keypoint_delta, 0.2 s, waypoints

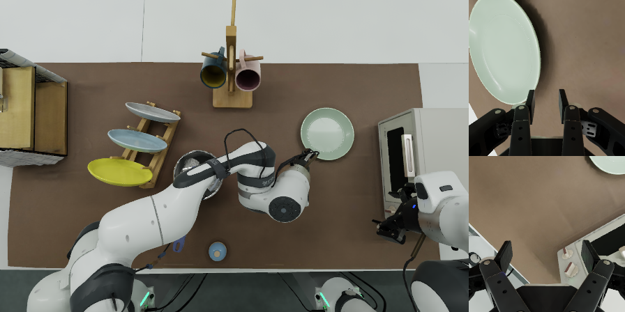R 391 609 -70, 1 100 0, 56 -1 83, 83. L 240 809 88, 37 82 44, -51 57 -64, 31. Camera 879, 0 99 11, 100 0 0

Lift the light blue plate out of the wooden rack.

R500500500502500504497500496 L458478505484510483490512495
